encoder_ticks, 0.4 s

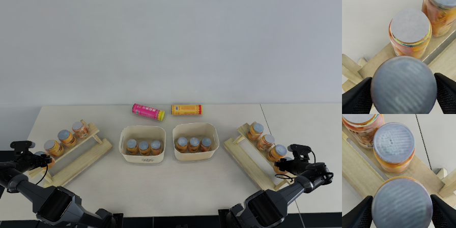R joints -65 79 -66 24 65 -60, 196 -538 244, 46 -14 -88, -23 -97 3, 63. L joints 63 96 -80 -33 63 78, 264 600 241, 55 7 -83, 6 -100 -4, 63. Camera -84 21 1085, 57 -3 -82, -4 -100 1
1309,2944,1301,2317,2787,1362,63,2770,3135,1137,1676,2761,2931,63

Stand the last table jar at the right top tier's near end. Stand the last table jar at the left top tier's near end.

1298,3041,1239,2319,2762,1383,21,2763,3245,1009,1698,2783,2888,22
